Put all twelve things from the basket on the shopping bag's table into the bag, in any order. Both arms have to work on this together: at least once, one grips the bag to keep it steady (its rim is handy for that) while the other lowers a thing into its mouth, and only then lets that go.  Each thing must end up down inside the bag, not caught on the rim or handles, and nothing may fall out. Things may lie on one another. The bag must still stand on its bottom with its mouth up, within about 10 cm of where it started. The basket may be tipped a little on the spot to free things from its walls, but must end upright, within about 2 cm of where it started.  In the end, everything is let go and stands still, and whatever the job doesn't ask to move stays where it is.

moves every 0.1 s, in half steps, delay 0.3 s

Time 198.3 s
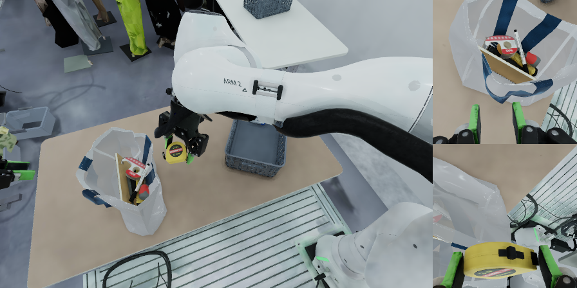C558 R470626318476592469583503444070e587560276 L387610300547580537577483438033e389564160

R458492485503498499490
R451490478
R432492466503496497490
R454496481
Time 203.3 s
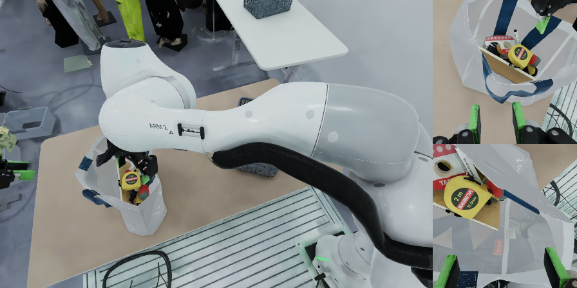C558 R441631306479594471586503448079e568572283 L387610300547580537577483438033e389564160

R551512544510490496500
R536504529507492499500
R543494528507492499500
R549500535510490497500
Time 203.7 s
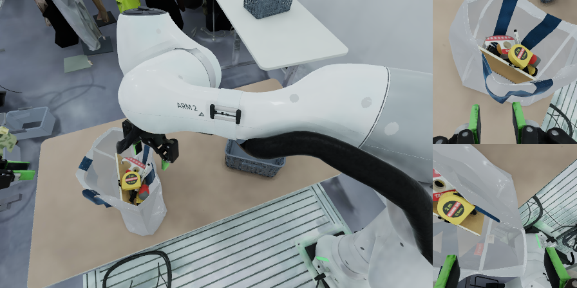C558 R455624313483596477589505455079e577565280 L387610300547580537577483438033e389564160

R559502547512490498500
R539500531507494499500
R536500528509494499500
R543504537512490498500
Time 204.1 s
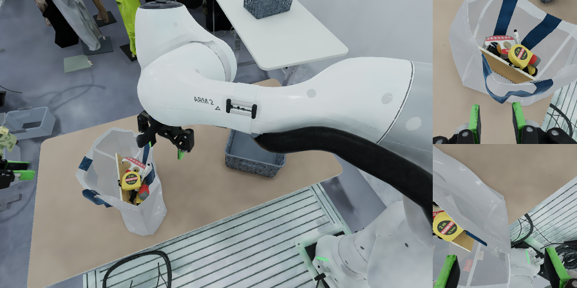C558 R465623321485597482592507461079e581563279 L387610300547580537577483438033e389564160

R559500547512490498500
R540498529507492499500
R536500528507492499500
R545502538510490497500
